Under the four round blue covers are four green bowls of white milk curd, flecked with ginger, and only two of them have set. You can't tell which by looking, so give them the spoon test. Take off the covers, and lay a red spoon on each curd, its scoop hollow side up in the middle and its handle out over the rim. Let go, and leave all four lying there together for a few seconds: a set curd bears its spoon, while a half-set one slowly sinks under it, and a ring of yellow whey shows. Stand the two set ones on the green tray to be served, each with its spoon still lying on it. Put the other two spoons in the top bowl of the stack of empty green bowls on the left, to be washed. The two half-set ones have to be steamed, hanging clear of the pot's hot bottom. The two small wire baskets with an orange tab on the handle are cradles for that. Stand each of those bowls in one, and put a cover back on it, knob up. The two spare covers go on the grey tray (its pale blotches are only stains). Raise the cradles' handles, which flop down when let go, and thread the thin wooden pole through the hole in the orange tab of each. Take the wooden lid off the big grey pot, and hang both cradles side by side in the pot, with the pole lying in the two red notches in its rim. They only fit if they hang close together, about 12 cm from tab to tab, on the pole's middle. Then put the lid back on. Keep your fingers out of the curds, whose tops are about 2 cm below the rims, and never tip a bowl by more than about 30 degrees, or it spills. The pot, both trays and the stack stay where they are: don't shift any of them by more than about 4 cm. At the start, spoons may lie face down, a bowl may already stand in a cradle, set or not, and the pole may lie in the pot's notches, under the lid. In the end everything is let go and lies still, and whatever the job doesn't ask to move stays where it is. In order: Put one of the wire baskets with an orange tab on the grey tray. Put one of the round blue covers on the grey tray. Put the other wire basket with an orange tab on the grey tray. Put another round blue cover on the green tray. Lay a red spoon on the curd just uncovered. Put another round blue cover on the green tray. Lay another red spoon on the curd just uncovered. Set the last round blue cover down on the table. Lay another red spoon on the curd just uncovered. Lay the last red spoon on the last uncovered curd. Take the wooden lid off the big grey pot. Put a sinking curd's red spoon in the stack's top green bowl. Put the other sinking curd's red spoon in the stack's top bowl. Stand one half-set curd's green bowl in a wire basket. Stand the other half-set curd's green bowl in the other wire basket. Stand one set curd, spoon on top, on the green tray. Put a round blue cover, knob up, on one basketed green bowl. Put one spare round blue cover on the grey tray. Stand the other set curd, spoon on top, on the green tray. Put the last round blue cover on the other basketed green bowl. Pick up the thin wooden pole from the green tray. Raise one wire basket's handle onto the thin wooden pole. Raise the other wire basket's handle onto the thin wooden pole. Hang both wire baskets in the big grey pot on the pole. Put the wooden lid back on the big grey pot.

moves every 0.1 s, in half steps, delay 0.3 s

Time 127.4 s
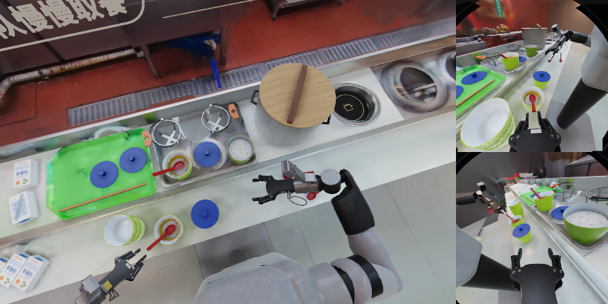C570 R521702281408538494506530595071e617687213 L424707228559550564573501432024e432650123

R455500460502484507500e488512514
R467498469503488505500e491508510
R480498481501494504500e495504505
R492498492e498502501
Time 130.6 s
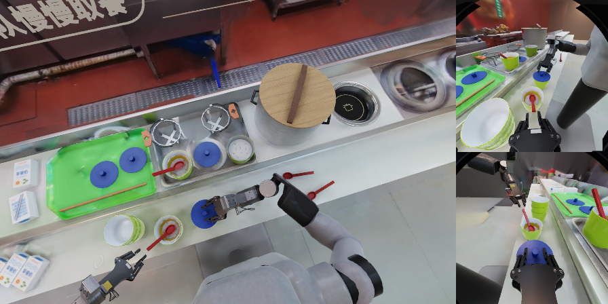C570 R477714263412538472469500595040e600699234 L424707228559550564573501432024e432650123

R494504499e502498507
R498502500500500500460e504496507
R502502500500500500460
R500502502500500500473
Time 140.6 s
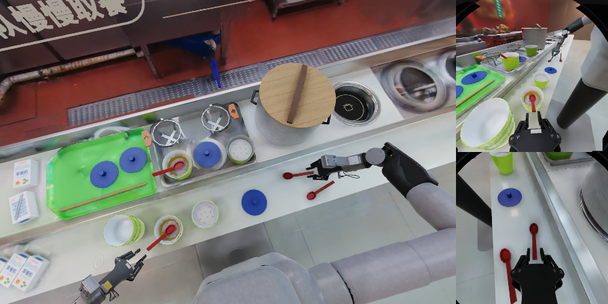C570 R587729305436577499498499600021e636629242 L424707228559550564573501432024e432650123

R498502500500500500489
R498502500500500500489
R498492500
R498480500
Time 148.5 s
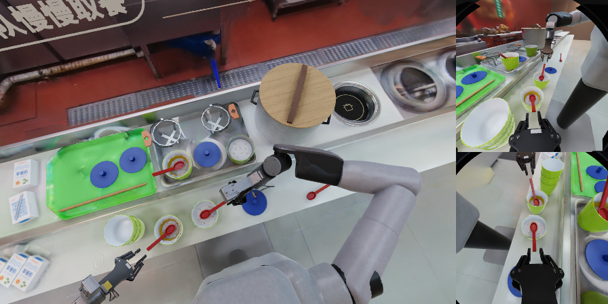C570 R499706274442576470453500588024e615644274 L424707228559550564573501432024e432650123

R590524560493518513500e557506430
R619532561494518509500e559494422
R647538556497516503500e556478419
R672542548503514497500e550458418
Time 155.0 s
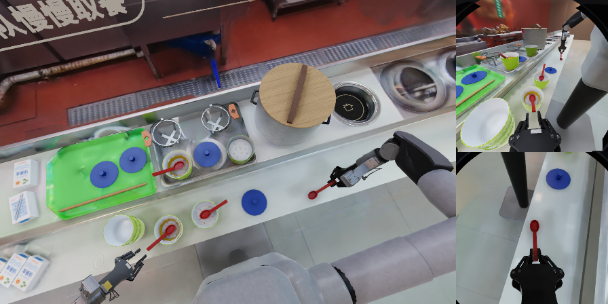C570 R607725292457587474448500585012e631616249 L424707228559550564573501432024e432650123

R372434573515508516490e499492498
R326394584517508523490e499492498
R307364571516506527490e499490496
R310350543512502526490e499490496
R334356512507498520490e499490496
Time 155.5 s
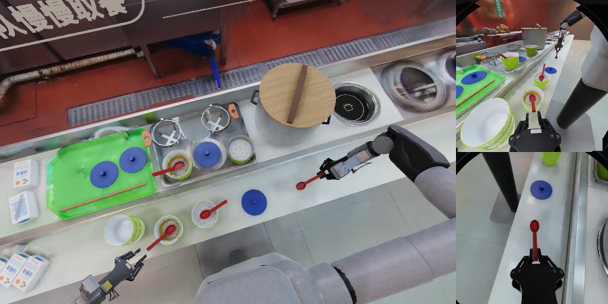C570 R590716302449584482453491588012e631615248 L424707228559550564573501432024e432650123

R372380490504496516490e499492496
R423424485504496509490e499494496
R471470491e501496496
R495492497
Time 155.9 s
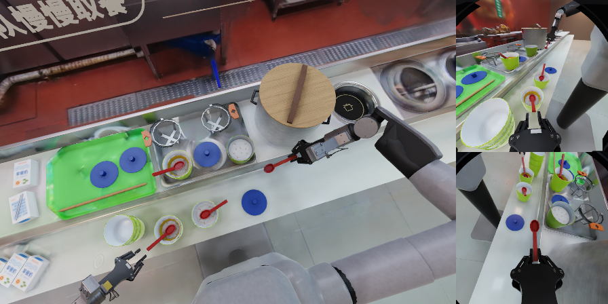C570 R555688309436576488459478588012e630614248 L424707228559550564573501432024e432650123

R498498500
hold
hold
hold
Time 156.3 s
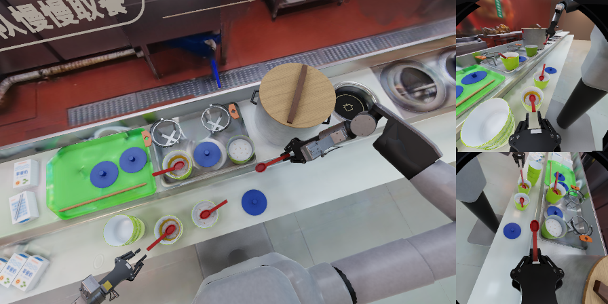C570 R548681308433574489458476588012e630613247 L424707228559550564573501432024e432650123

hold
R498500501e500500502
R490498506498506500490e499502504
R480496514496512499490e498502508
R471492517496514499490e497504514
R464492520494518499490e496506517
R458492520493520496490e495508519
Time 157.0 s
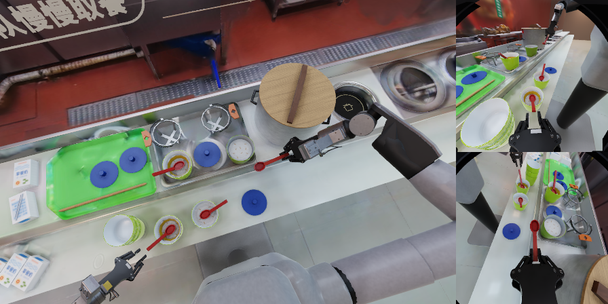C570 R547681309434574490461477589012e630613248 L424707228559550564573501432024e432650123

R458492520491524496490e493510521
R458492518491526496490e495512521
R463494517489526493490e495516521
R466494514489526493490e492516523
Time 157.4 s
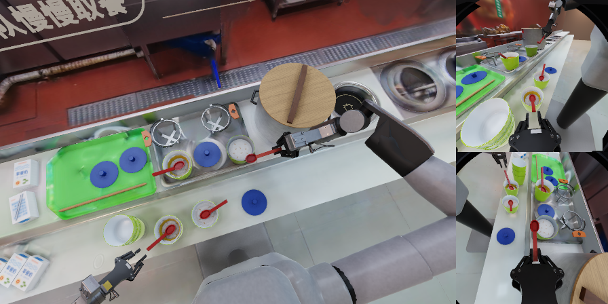C570 R540679314435576497474482595012e629614251 L424707228559550564573501432024e432650123

R471498509489528493490e495518519
R480500505490526491490e496518517
R487500503490524491490e496518517
R492500500490522491490e496518516
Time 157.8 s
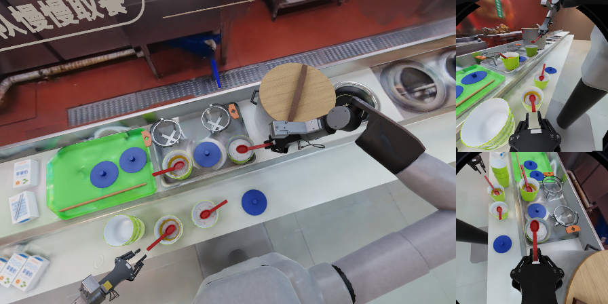C570 R533677318439579505494489599012e628617255 L424707228559550564573501432024e432650123

R497502495490520491490e497518512
R501502494492518492490e498516510
R503502495494514492490e499512506
R503502495495510495490e499510504
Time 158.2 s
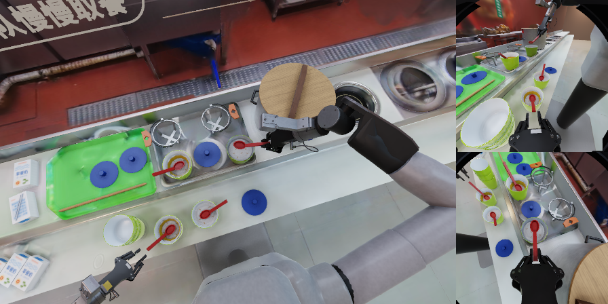C570 R531676319446584509511496599012e627620259 L424707228559550564573501432024e432650123

R503502497497506497490e500506502
Re502504499
hold
hold
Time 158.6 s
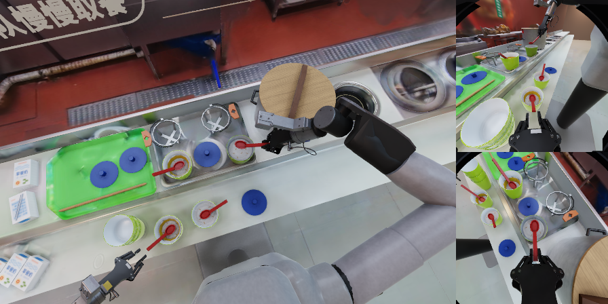C570 R532677318451587511520499598012e626622260 L424707228559550564573501432024e432650123

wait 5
R502512499
R502524499
R500520498
R500522498
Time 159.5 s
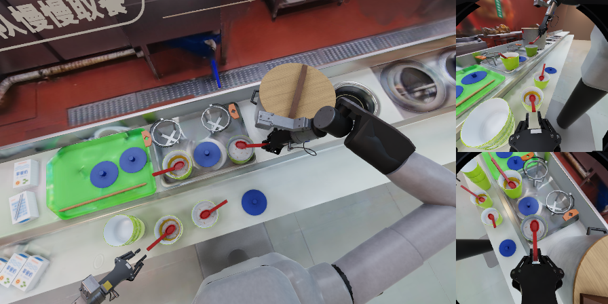C570 R532677318452587511521500598012e626622260 L424707228559550564573501432024e432650123

R499526498
R501532496
R499522496
R500518498
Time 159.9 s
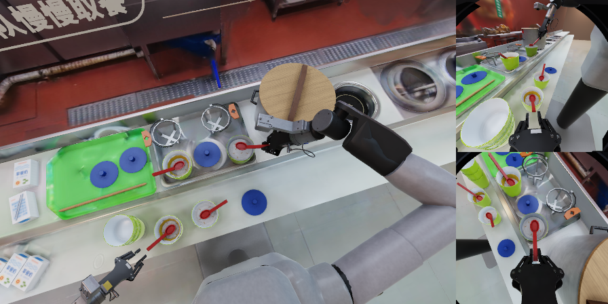C570 R532681318452587511521499598012e627623260 L424707228559550564573501432024e432650123

R498516500
R498512500500500500514
R499506498500500500513
R499502498500500502511
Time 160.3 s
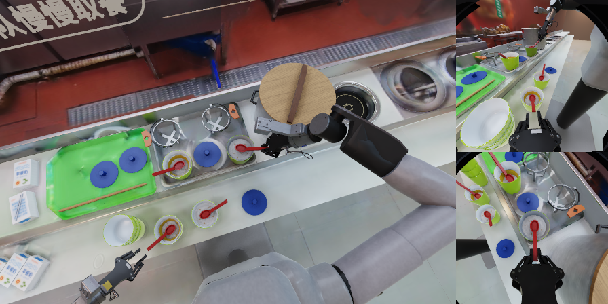C570 R532685317452587511521499598012e627624260 L424707228559550564573501432024e432650123

hold
hold
hold
hold
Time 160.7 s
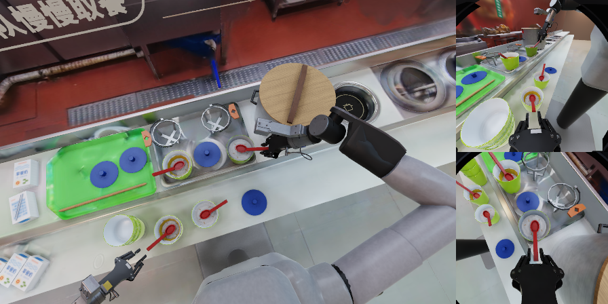C570 R532686317451587511521499598023e627625260 L424707228559550564573501432024e432650123

R504490499
R509478498
R513470499
R510474501
R510474502
R510472501
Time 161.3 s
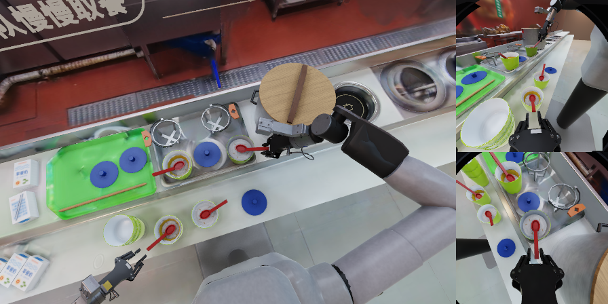C570 R533684317451587510521500598024e627625259 L424707228559550564573501432024e432650123

R512468501
R508478502
R503488505
R501496502e498490500
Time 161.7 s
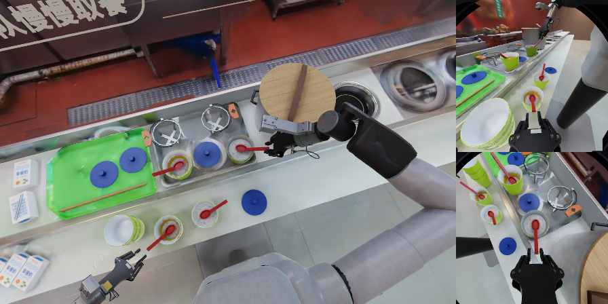C570 R535679316451587510521500598024e628625258 L424707228559550564573501432024e432650123

R501498502
R501496504
R500496502
hold
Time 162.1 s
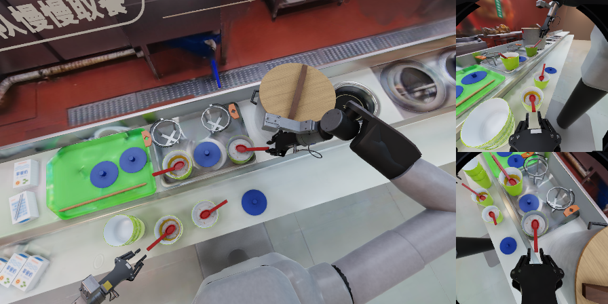C570 R536678316451586510521500598024e629624257 L424707228559550564573501432024e432650123

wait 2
R495492505502504500500e500498502
R488480514507516504500e500500498
R485470517509522504500e503502497
R492474508508518502500e503504497
